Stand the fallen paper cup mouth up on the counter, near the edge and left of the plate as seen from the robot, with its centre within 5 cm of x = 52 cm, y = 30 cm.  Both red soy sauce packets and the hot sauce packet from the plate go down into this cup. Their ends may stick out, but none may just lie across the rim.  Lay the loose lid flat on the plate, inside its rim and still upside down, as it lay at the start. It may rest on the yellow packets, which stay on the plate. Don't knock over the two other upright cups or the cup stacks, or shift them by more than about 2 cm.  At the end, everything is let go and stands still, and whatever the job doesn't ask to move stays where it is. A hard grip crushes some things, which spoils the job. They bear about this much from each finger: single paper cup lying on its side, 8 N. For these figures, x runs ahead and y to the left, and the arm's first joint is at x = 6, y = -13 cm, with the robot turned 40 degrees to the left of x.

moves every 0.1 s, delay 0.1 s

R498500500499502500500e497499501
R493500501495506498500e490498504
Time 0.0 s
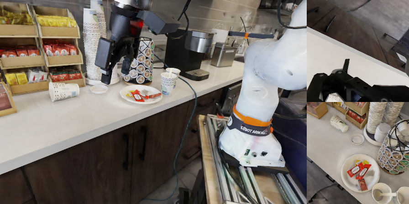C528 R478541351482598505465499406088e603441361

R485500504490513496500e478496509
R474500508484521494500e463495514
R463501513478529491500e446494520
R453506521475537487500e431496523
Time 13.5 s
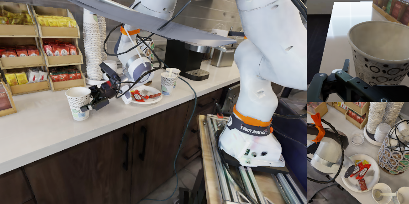C528 R431585389421531447444500583088e526471363

hold
R503500503
R506500505
R515500512
R524499518
R534499525
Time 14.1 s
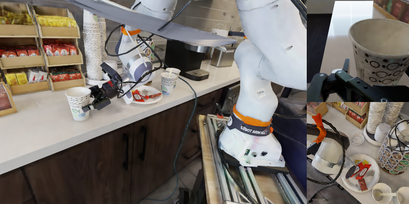C528 R434586391422531446443500582088e526470364

R541498529
R541490529510499499500
R539481526521497498500
R534475522531493496500
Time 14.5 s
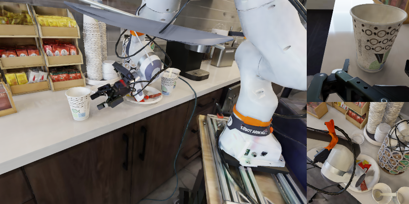C528 R447586401423536447441494581088e529467365

R531473519538491494500
R529477515541488493500
R528482515542487492500
R528488516541484491469
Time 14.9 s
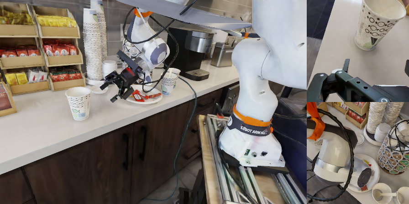C528 R456581409433562458430469564088e539458360

R528491518540482490469
R527492520539480489471
R526492523538479488481
R526493524537477487490
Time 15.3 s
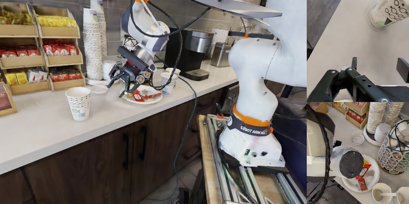C528 R465580415450583475415459532058e548453354

R526494526537475485500
R528496531536474483500
R529498535536474481500
R533503539533475481500
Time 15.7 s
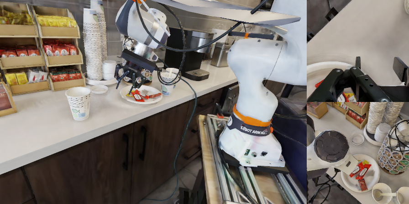C528 R475580421470595493405470495057e550454346

R535507542531476481500
R534509540525480484500
R530511537521483487500
R520508530516488491500
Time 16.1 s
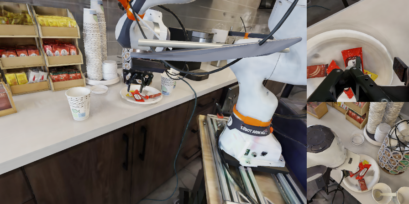C528 R487585431489599511405492469057e546460337

R512505526512491495500
R502500519509495498500
R495496514506497500500
R491494510505498502500
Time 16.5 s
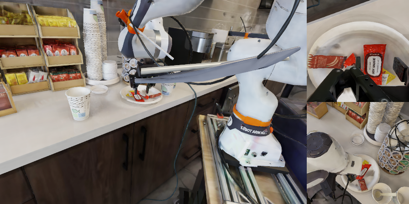C528 R493588435494598517407501463057e543463335

R489493508504498502500
R489493508504498503500
R489493508504499503500
R489494506503499503500
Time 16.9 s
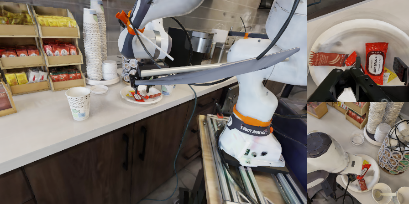C528 R493587437494598519408502462057e543464335

R491496503
R493498501
R496499499
R497500499
